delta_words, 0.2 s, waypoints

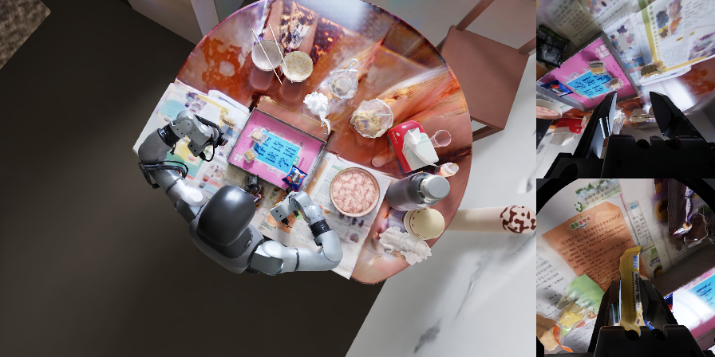R 68 1293 74, -24 97 3, -55 -17 82, 21. L -158 1164 293, 24 94 23, -59 -5 81, 46. Camera 1320, 0 99 12, 100 0 0

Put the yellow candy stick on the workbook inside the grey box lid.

R right 0 close 5 L right 0 tipaway 0 close 1
